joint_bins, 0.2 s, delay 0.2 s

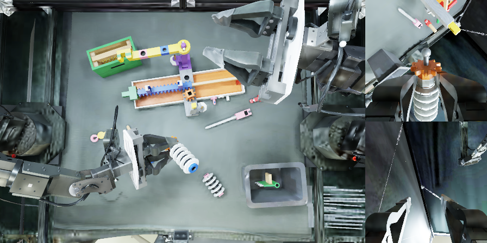R joints -24 -26 31 -51 -10 64, 140 -51 413, 25 97 1, -95 24 22, 49. L joints -21 -4 37 89 38 113, -29 15 190, 35 -83 -45, 77 -2 63, 22. Camera -5 -7 717, 7 1 -100, 1 -100 0

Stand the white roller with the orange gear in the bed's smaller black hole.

125 136 127 116 108 113 219 128 128 128 128 128 128 0
